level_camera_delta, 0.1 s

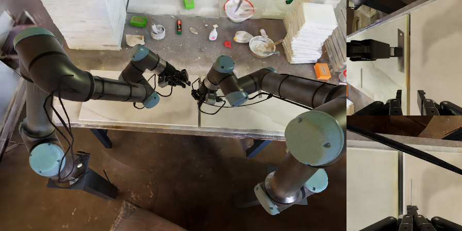R 137 1004 557, -21 98 1, -98 -21 6, 2. L 71 969 638, 70 71 -4, -71 70 5, 28. Camera 1064, 1 90 43, 100 -1 0

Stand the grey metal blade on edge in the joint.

R502505489499500483498 L488500500500500500499
